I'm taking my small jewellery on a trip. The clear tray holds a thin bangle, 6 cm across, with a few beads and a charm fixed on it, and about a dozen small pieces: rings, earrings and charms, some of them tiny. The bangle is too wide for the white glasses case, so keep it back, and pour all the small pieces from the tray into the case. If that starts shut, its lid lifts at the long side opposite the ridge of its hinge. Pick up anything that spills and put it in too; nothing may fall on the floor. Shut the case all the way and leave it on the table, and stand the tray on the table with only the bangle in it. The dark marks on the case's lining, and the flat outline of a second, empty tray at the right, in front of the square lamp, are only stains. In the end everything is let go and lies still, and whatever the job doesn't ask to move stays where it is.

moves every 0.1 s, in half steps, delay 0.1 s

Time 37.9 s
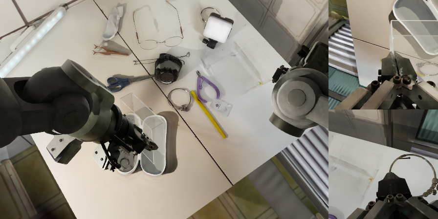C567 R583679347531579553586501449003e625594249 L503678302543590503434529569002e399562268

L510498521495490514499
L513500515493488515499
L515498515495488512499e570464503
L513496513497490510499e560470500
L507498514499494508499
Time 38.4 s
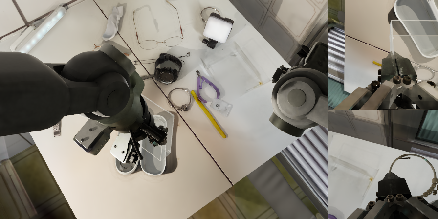C567 R583679347531579553586501449003e625594249 L506679304533594502425525561002e415554270

L507502514497492508499
L509502511495490510499
L509502511497492510499
L505500510e509506507
L499500508e490510507
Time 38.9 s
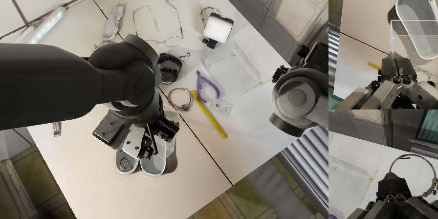C567 R583679347531579553586501449003e625594249 L508679306525597500419521556002e425551271

hold
hold
hold
L508496505498490500499
L515496511494482500499
L522498522494472504499e521510514
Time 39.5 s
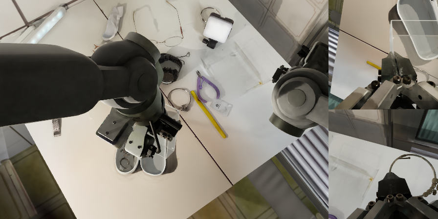C567 R583679347531579553586501449003e625594249 L510679306525597499416522549002e427552272

L524498528492464507499e520520523
L534498526490466503499
L534498530490466503499
L531500534490464503499e516530529
L527500536490462503499e499546538
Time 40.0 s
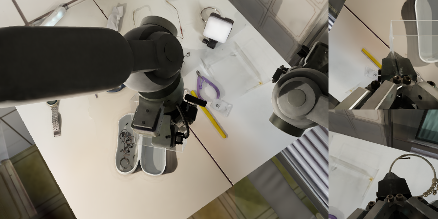C567 R583679347531579553586501449003e625594249 L516679313520598498404521518002e433555276

L534500530486462499499
L534500532488464499499
L531502534490466499499e499552536
L527504534488464501499e487566541
L534502530484462495499
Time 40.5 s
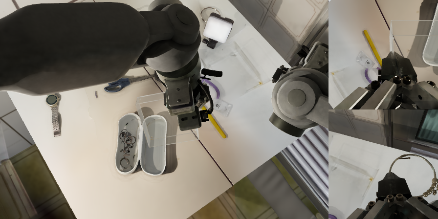C567 R583679347531579553586501449003e625594249 L523679319522597494403521486002e434564283

L536502531488464495499
L529504534488464497499e498554528
L528506530488464495499e490564531
L532506530485464491499
L528506528485464493499
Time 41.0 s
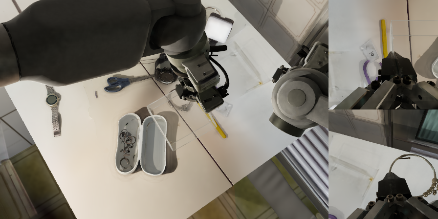C567 R583679347531579553586501449003e625594249 L530680326529595490415521452002e434578291

L526508530487464493499e495552518
L526510528487464493499e489558519
L528510524487464491499
L526508526487464489499
L524508526489464489499e485548509
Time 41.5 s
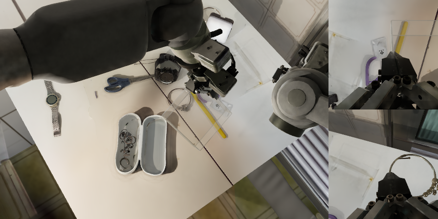C567 R583679347531579553586501449003e625594249 L537682333538592490437518425002e433589294

L520512527489464489499e481554509
L525510518489466487499
L523510518489464487499
L523510518491464487499
L523510514491466487499
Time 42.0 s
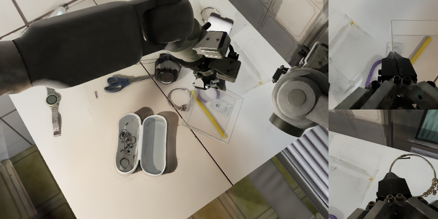C567 R583679347531579553586501449003e625594249 L543685340551586497467516407002e428600296

L523512510491466487499e478552502
L523512510491466487499e478554500
L524516504493468484499
L524516504495468484499
L522520502493466484499
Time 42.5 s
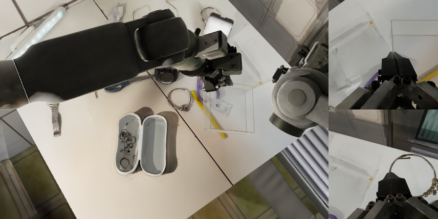C567 R583679347531579553586501449003e625594249 L548688344560579510501512401002e424612296

L526522500495466482499e492540497
L526524498497468482499e494534496
L522530498497468486499
L524532496497466484499
L527528492499468484499
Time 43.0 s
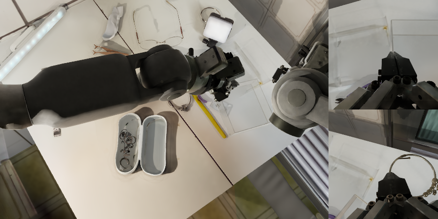C567 R583679347531579553586501449003e625594249 L554693348565570529534507406002e422625295

L531530488499468482499e518546495
L535528487499468482499e526542494
L529530488501472488499
L527528486501476488499
L523518488501480488499
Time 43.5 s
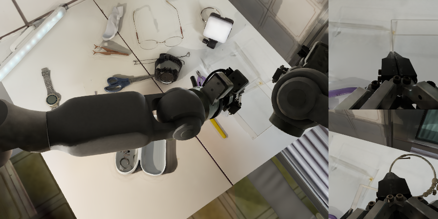C567 R583679347531579553586501449003e625594249 L560700348563561549561501421002e426639292

L517516491499486492499
L514514493500492496499
L512512497502494496499
L508510499502494498499
L504514496
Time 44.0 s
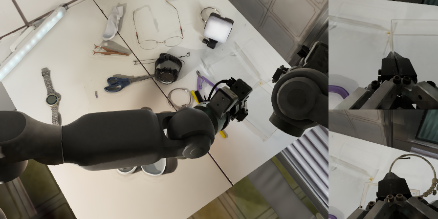C567 R583679347531579553586501449003e625594249 L563704347560557556569498428002e430646290

L504514496
L502510498
L504504498
L506500496e500510496
L506500496e500510496
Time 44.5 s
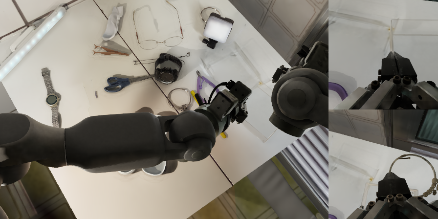C567 R583679347531579553586501449003e625594249 L563706347560556557570498429002e431648289

L504500496
L504500498
hold
hold
hold
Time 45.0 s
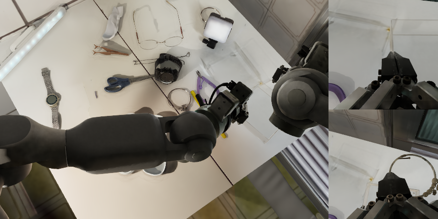C567 R583679347531579553586501449003e625594249 L563706347560556557570498428002e431649289

hold
L500500500500500500521
L500500500500500500521
L500500500500500500516
L500500500500500500505
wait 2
